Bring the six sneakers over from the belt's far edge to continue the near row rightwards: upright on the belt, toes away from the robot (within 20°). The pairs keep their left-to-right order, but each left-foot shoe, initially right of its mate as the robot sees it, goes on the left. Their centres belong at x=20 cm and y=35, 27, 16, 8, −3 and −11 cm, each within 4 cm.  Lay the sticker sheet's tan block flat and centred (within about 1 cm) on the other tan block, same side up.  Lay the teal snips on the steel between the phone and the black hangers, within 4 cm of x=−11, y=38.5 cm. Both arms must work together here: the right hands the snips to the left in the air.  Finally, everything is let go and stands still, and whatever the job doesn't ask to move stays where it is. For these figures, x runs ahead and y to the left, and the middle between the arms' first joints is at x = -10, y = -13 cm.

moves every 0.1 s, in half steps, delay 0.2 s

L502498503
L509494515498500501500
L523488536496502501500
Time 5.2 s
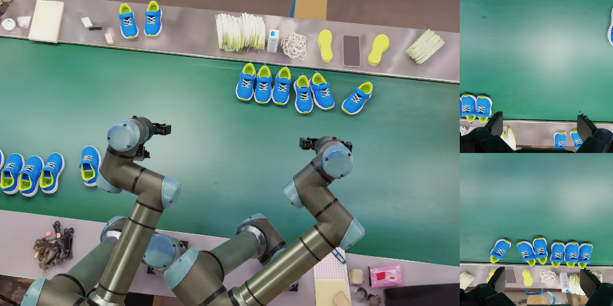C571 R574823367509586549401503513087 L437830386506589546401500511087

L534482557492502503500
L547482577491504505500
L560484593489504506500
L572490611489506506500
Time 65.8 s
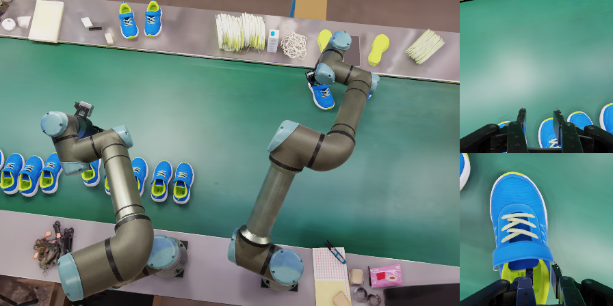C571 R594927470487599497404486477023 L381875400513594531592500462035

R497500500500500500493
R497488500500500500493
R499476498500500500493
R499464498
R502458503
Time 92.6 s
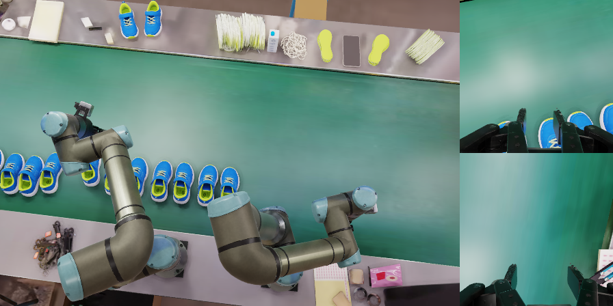C571 R606914319499600498500498400063 L381875400513594531592500462035

R524510375500546500500
R514510378502544499500
R505510382500544500500
R497510388502544499500
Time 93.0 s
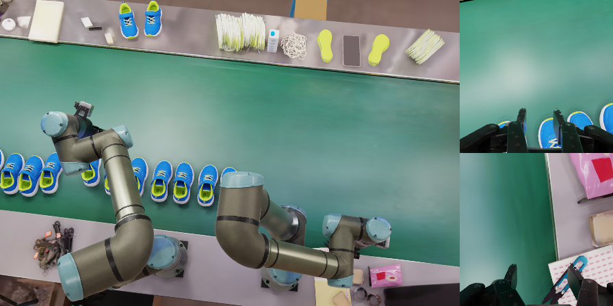C571 R612916296499600499470499404063 L381875400513594531592500462035

R489510397500542500500
R481510404502538499500
R477508412500536500500
R474508418502534499500
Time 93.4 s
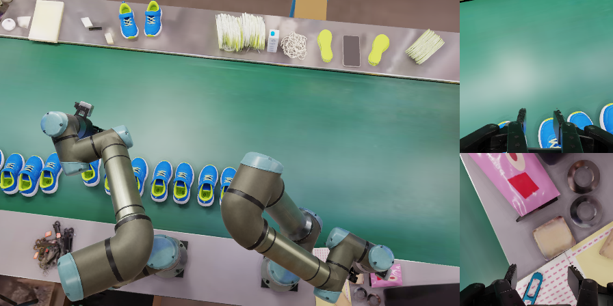C571 R611918274499600500443499418063 L381875400513594531592500462035

R472508428500532500500
R470510435502528499500
R470508445500526500500
R473508452500524500500
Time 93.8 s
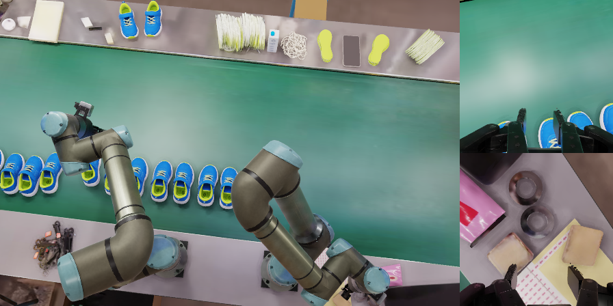C571 R606919260499600500428500431063 L381875400513594531592500462035

R475506461500520500500
R479506466500516500500
R482504474500514500500
R488504484500510500500
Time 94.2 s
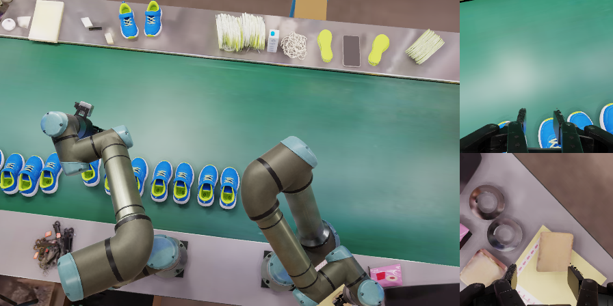C571 R602920253500600500420500440063 L381875400513594531592500462035

R491502489500506500500
R496502495
hold
hold
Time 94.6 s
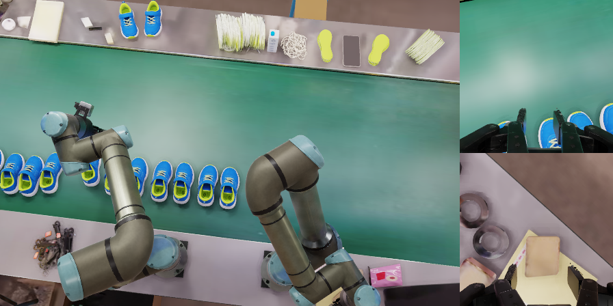C571 R600920250500600500417500445063 L381875400513594531592500462035

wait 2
R502510496502502499500
R505518491502504499500
R507522489
R505522494
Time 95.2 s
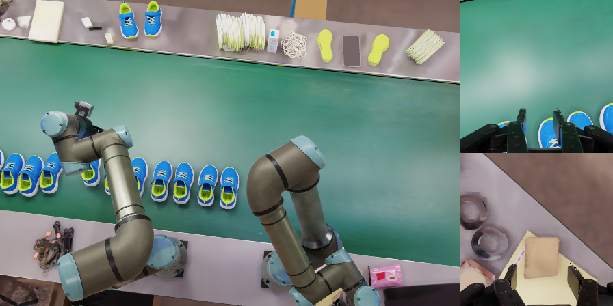C571 R600922249500600500416500446063 L381875400513594531592500462035

R502522499
R500522500
R500514500
R500508500
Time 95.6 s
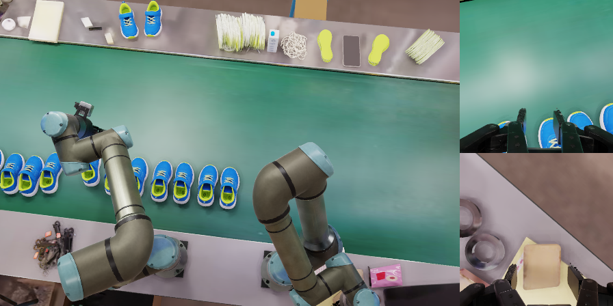C571 R600926248500600501416500446063 L381875400513594531592500462035

R500506500
R500508500
R500510500
R500506500500502500460
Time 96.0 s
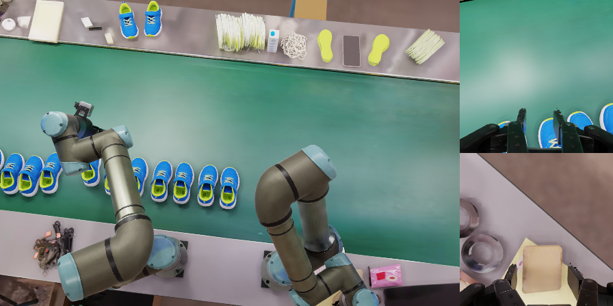C571 R600927248500600501416500446063 L381875400513594531592500462035

R501502502500502500460
R500500500500502500460
R500500500500500500460
R500498500500500500460
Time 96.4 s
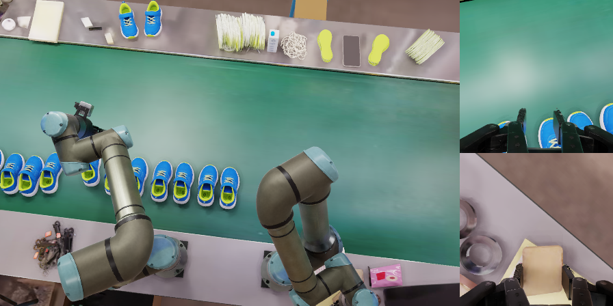C571 R600928248500600501415500447047 L381875400513594531592500462035

R500498500500500500460
R500486500
R502476499
R502466499
